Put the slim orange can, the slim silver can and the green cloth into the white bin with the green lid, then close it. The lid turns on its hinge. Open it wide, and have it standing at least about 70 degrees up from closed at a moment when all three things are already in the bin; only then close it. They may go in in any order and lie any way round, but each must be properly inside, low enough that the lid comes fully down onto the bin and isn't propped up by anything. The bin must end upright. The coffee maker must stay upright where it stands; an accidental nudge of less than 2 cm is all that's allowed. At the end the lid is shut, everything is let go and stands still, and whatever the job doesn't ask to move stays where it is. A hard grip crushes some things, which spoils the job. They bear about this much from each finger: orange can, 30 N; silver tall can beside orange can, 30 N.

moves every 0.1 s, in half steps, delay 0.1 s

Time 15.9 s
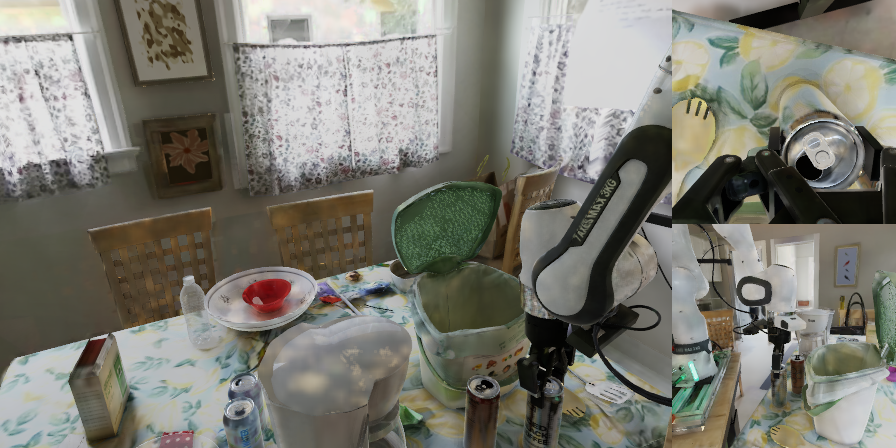C522 R582647395506599491418500443057e614488341

R500342516503512500500
R501312524506518499500
R507298529507524498500
R513294534508526496500
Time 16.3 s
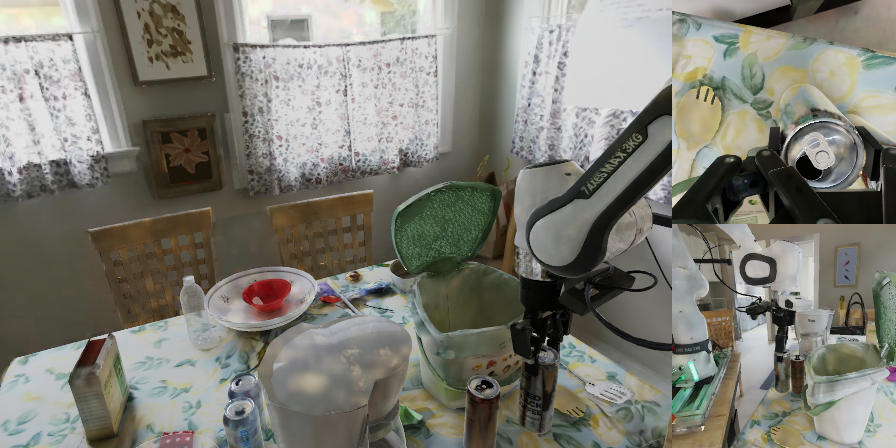C522 R579629398504599490415498447057e624487330

R518308544509530495500
R519324552509532492500
R516354571508536491500
R513378587506540490500
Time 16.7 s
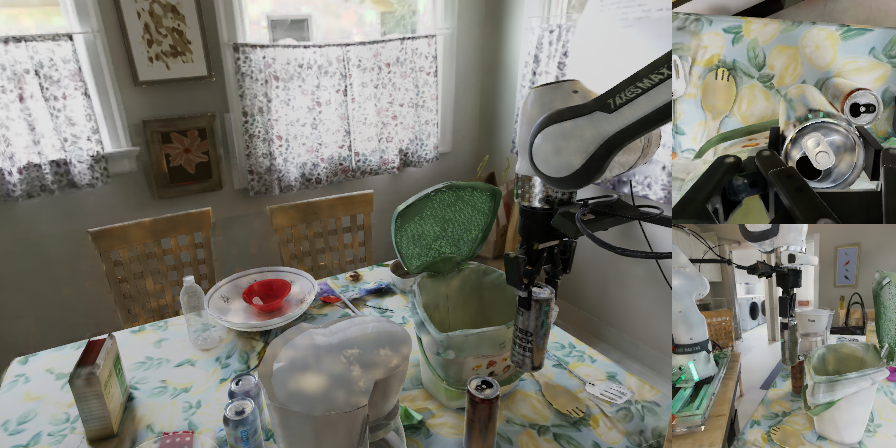C522 R577602405500600493409497458057e633488317

R508412609506544490500
R501436626503548490500
R498466636502548488500
R494486641501548490500
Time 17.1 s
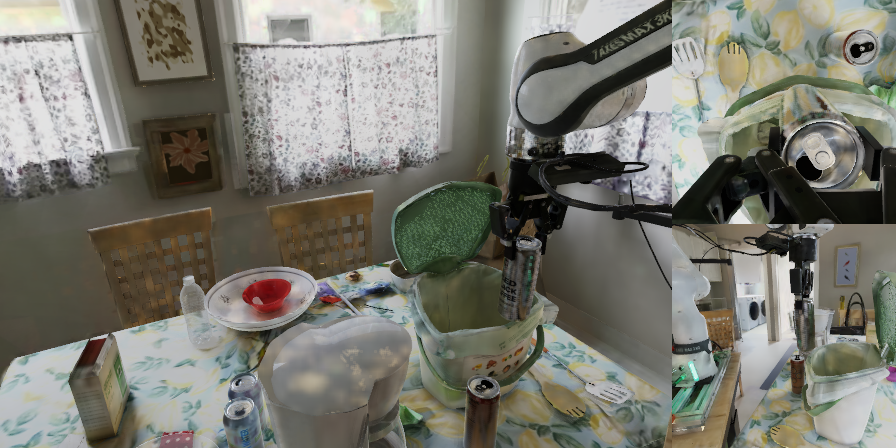C522 R576588421499600498403498475057e630487321

R494498628498542490500
R495502615499538492500
R501500587499530494500
R504494564501524496500
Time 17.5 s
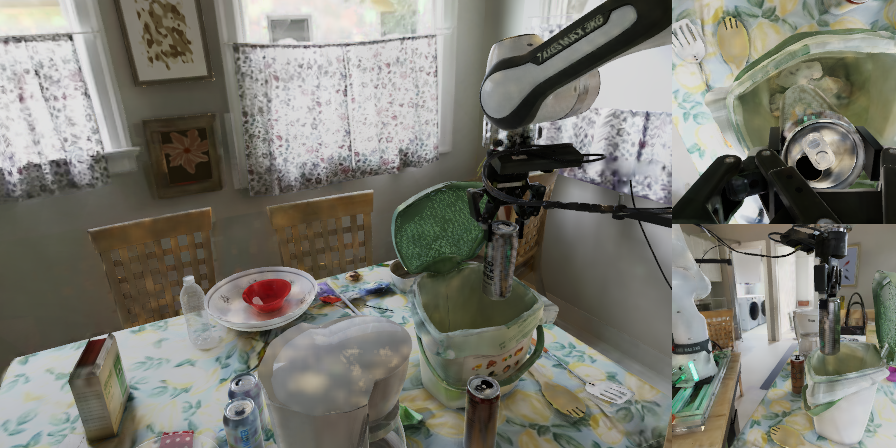C522 R573589438501600498400501493057e620487334

R509488536501518496500
R512484520501514496500
R515482510500510497500
R517482504500508497500
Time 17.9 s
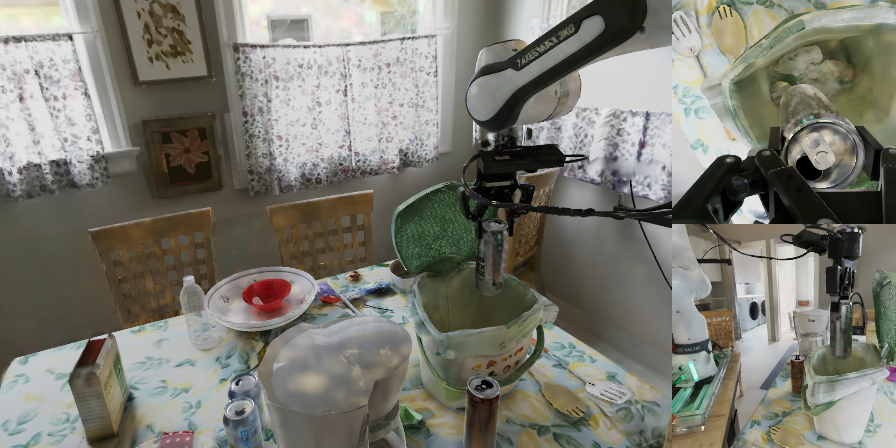C522 R572590444502600498400502498057e616488340

R518482500500508497500
R518484500500508497500
R518484497500506497500
R512486495
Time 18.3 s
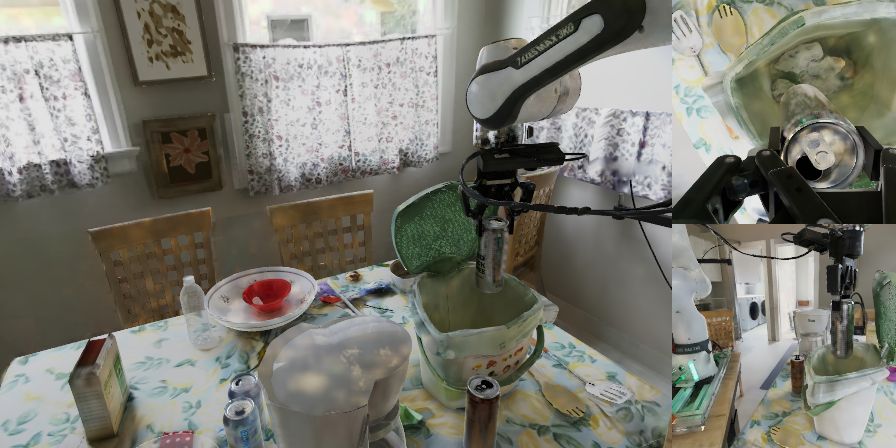C522 R573590445502600498400502500057e616488341

R508490494
R504494493
R504496495
R504500498
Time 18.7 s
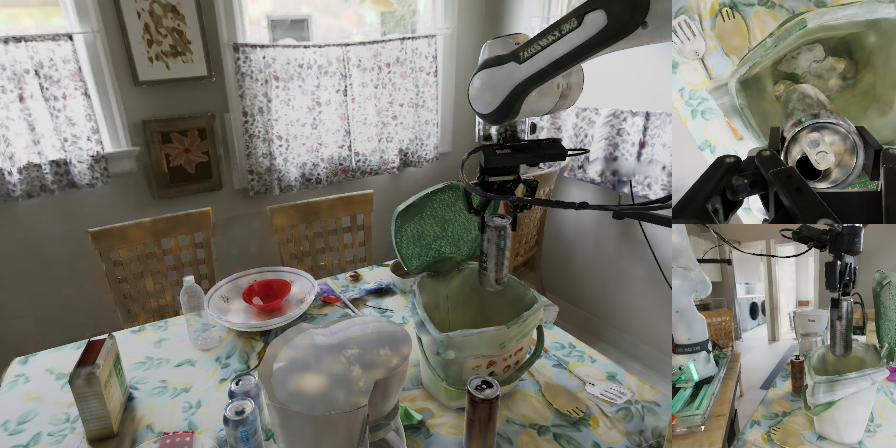C522 R573588445502600497400502502057e617488340

R506502499
R504504498
R504504498
R503504497
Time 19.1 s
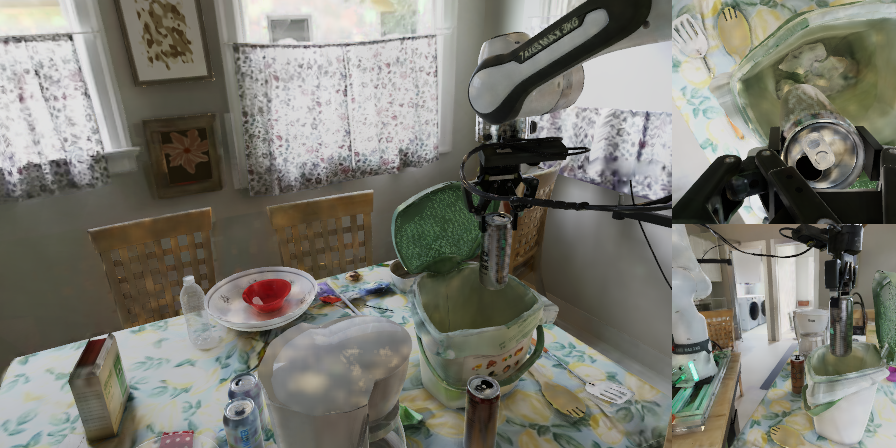C522 R574588445503600498400503501057e617488340

hold
hold
hold
hold
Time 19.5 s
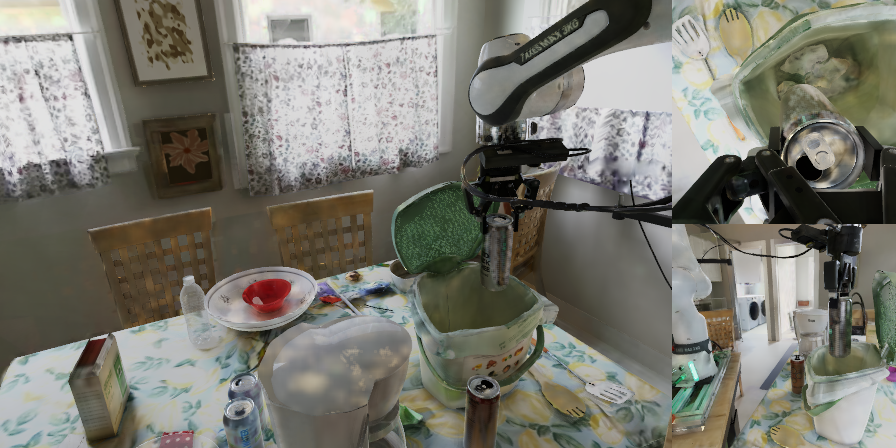C522 R574588444503600497400503501057e617488340

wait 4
R497518503
R497534503
R498572506
R495604509
R495628512
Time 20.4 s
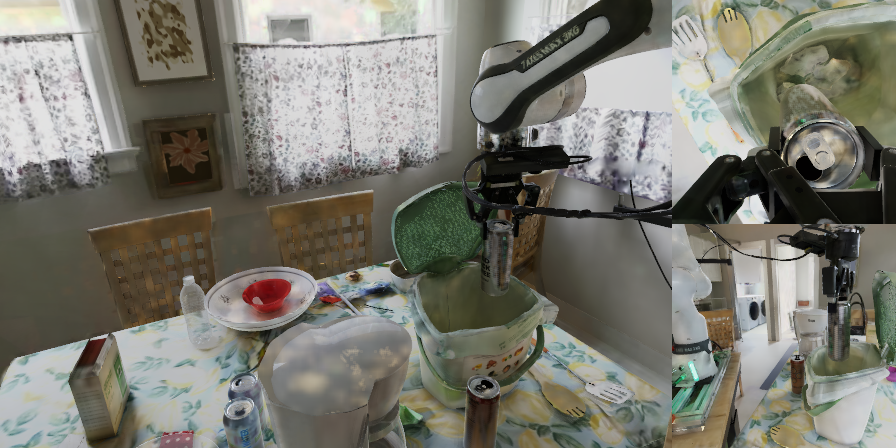C522 R574593443503600498400503501057e616488340

R496640515
R496642515
R493642515
R491634514
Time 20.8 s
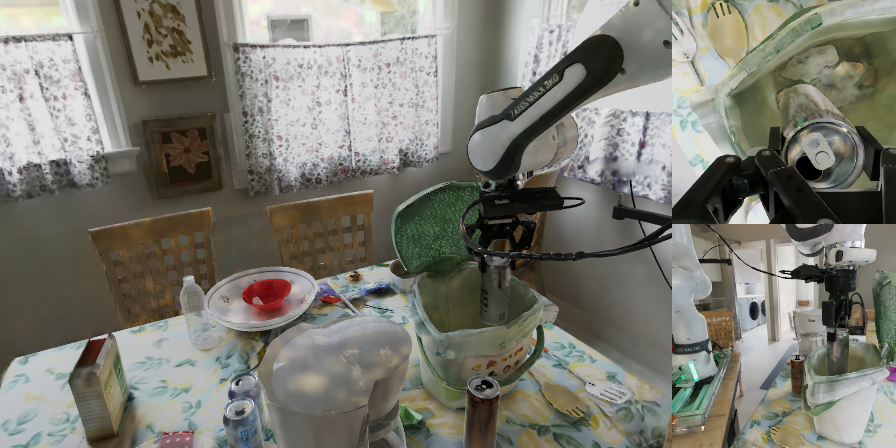C522 R575612444504600498400504501057e612490347

R490628515
R488612514
R490600515
R491576514
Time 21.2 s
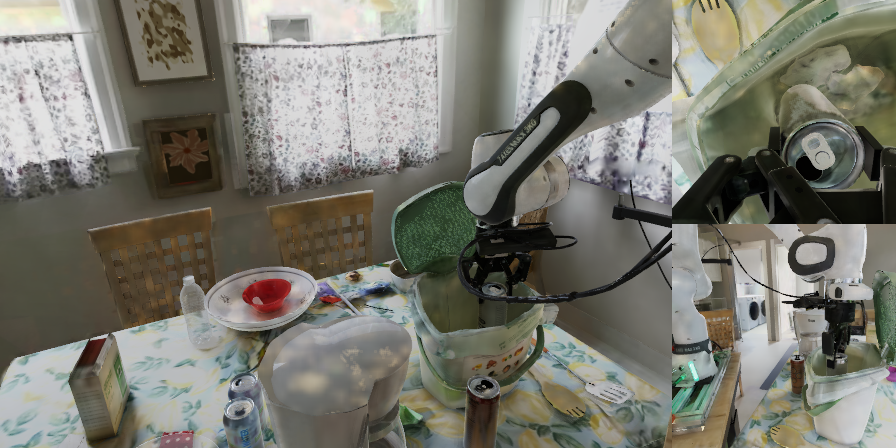C522 R575629444505600498400505501057e607494356

R493558512
R493534512499500504510
R493520512499500504510
R491510511499500504508
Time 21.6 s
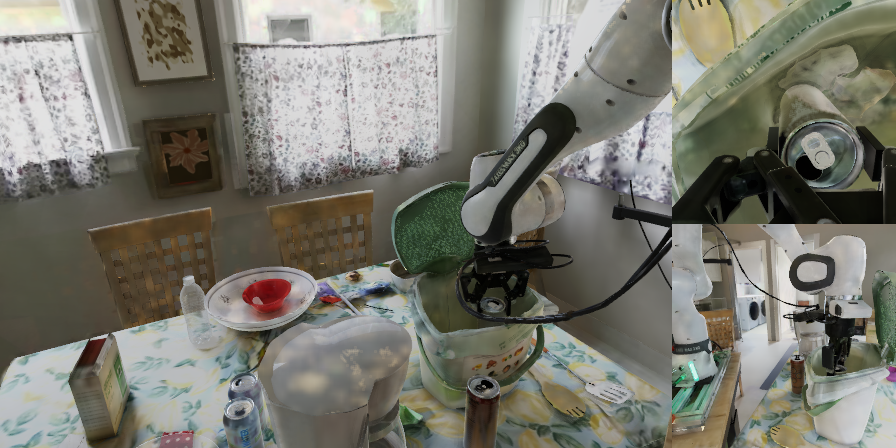C522 R575637444505600498400505502063e604496361

R491508511
R491508511
R491508511
R493508512
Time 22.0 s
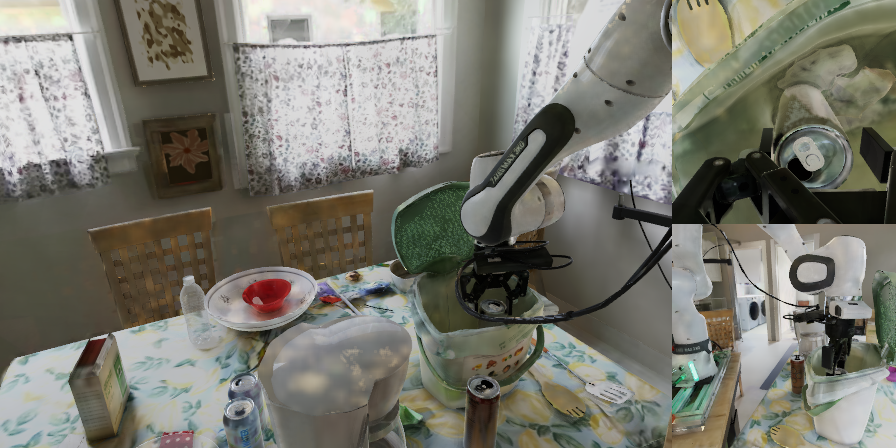C522 R574637444504600498400504502067e604496361

R497508510
R498506509
R499504504
hold
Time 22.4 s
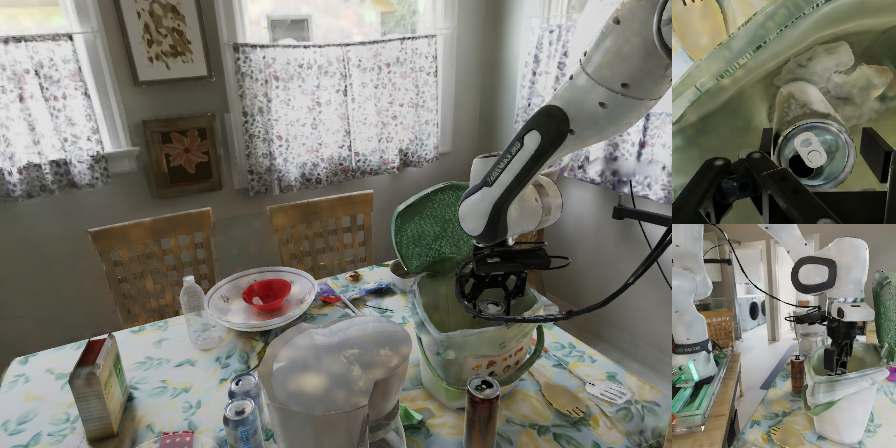C522 R574638446503600498400503502067e603497363

hold
hold
R500496497
R501496498
R501496498
R501496498
R501496498
R501496498
R501496498
R501496498
R501498498
R500498497
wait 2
R501500496
R501500496
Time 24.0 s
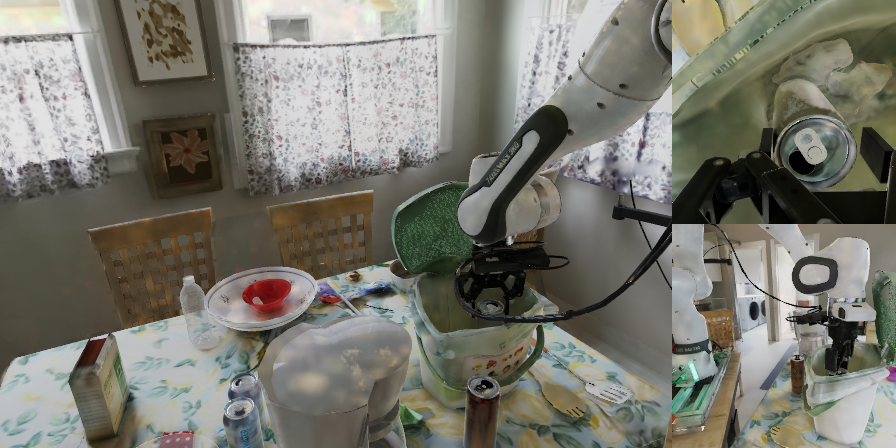C522 R573638446503600498400503502067e603497363

R501500496
R501500496
R501500496
R501500496
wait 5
R499484494
R501470490
R499432476
R500398463
R497382445500500500521
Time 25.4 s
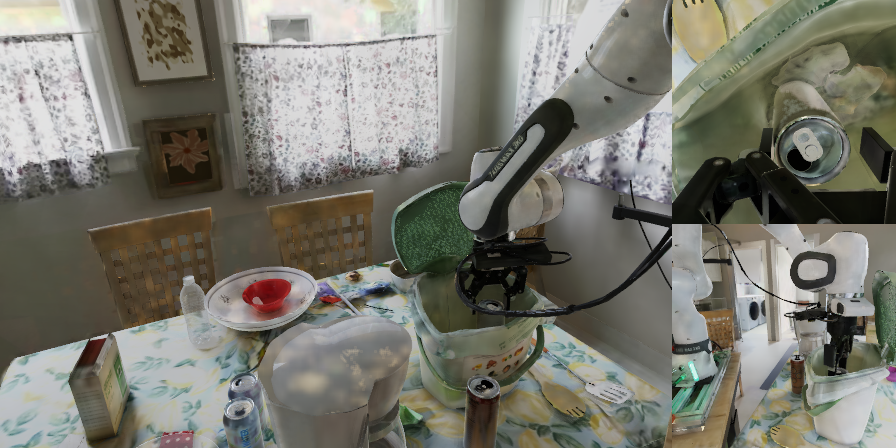C522 R573634445502600498400502502067e605495359

R492378431501498498521
R480414400501496498518
R466450372503494500508
R452488348503494500500
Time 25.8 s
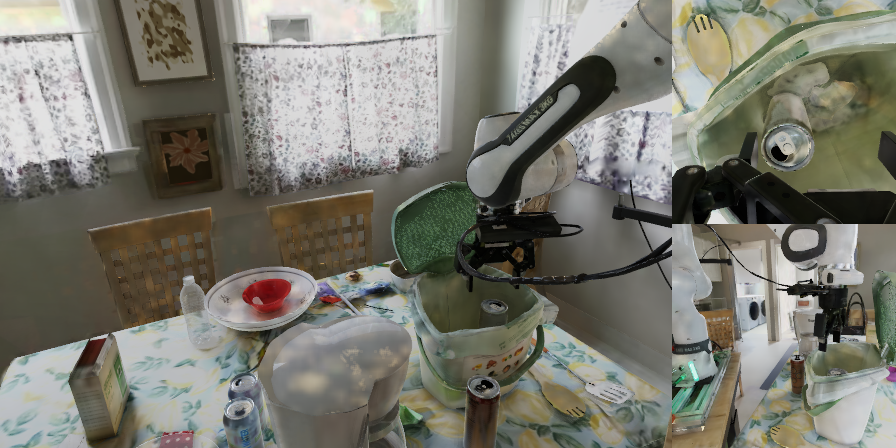C522 R570618436501600498400501500088e612489346

R444512333504492498500
R443530343506492499500
R446540356509492502500
R457548389509496502500
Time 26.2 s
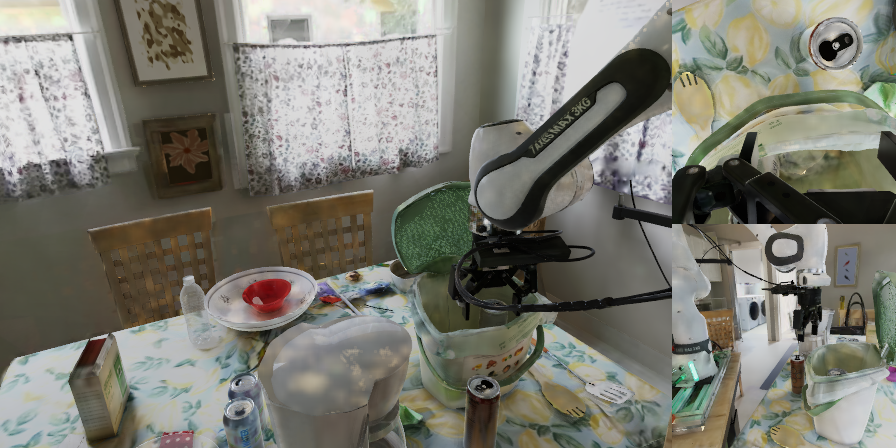C522 R561619411501600497400501495087e616487334

R465552414506498502500
R477542447
R480534471
R485520490
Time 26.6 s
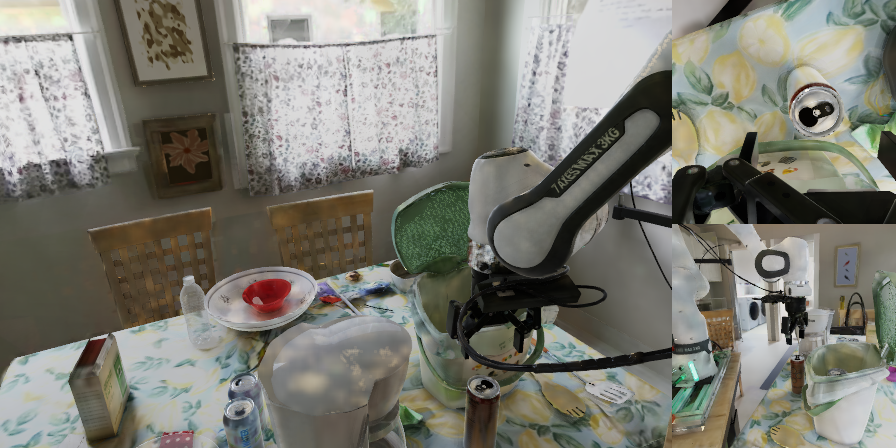C522 R557626397501600499400501493087e617486330

R484512500
R483508504
R485508506
R485508506
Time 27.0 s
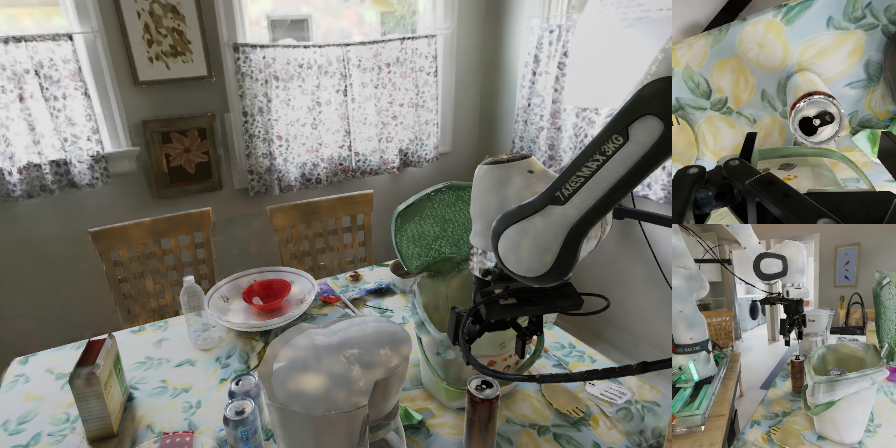C522 R557627396501600499400501493087e617486330

R486508504
R490506502
R493504505
R496500505
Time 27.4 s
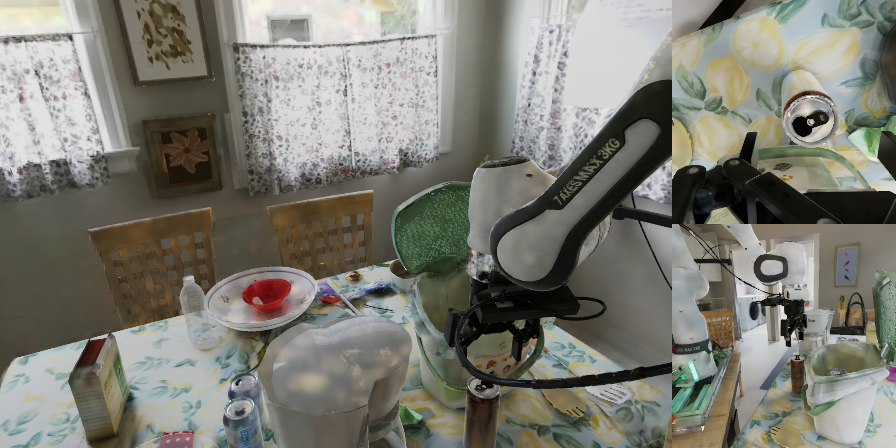C522 R556628396500600500400500494087e616487331

R498498506
R499496504
R500498503
hold
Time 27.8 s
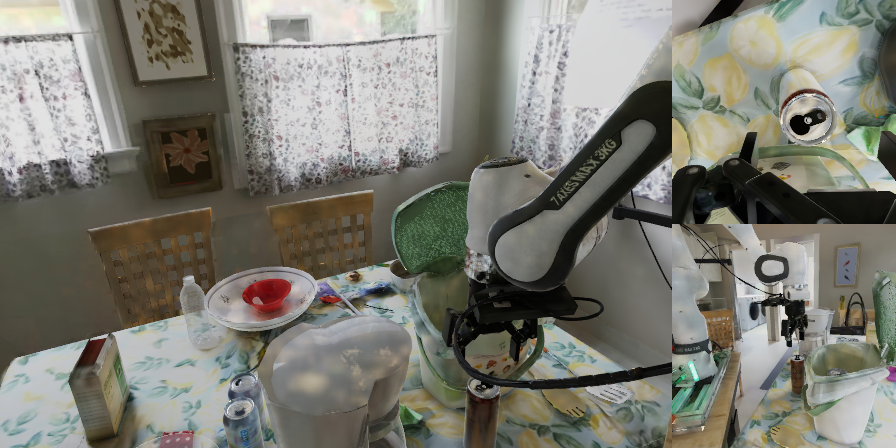C522 R555628396500600500400500494087e616487331

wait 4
R501514498
R501530498
R501558498
R500580500
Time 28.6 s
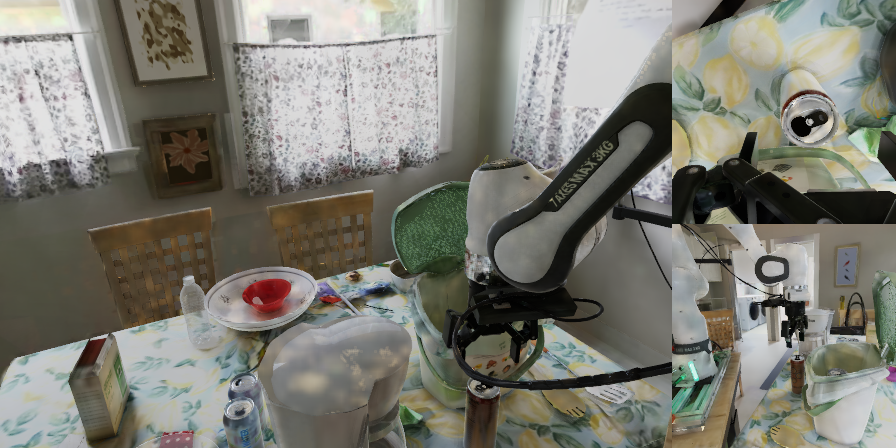C522 R555630396500600499400500494087e614487333

R500590500
R503592500
R502574501
R503556503
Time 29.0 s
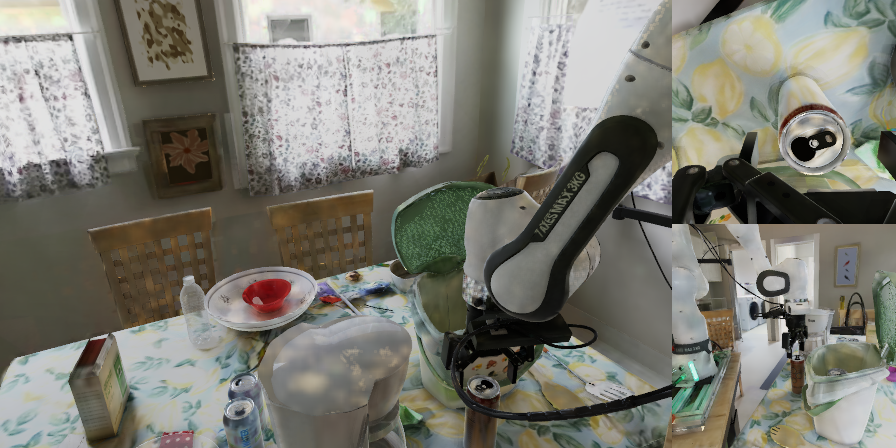C522 R555642396500600499400500494087e607489341

R501532506
R501514508
R499504510504500501468
R501500508504500501468
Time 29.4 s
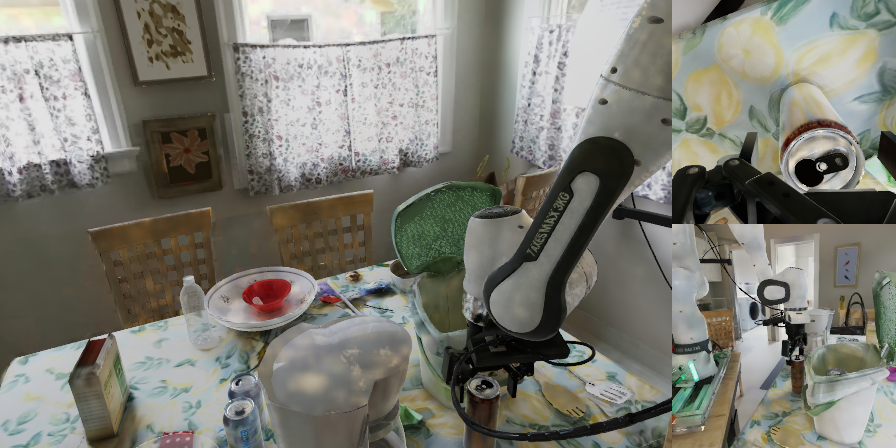C522 R555647395500600498400500494086e603491346

R501498506504500501471
R501498506504498501482
R502500504503498500492
R503500503
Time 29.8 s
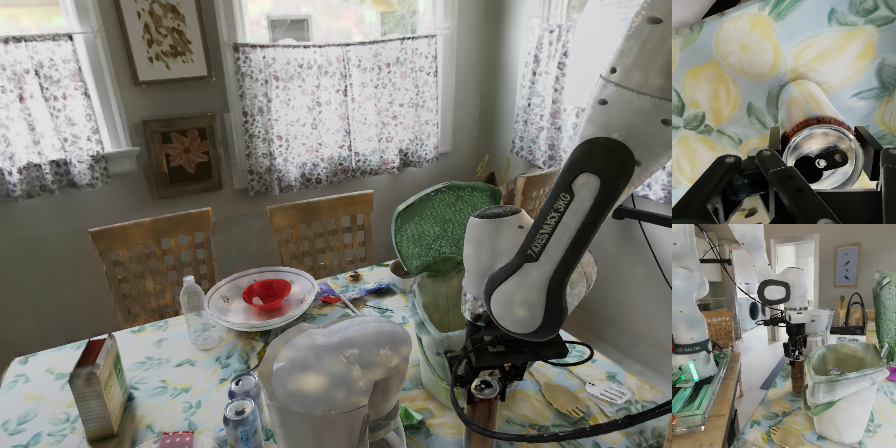C522 R555647396500600499400500494056e603491347

R504500501
R504500501
hold
hold
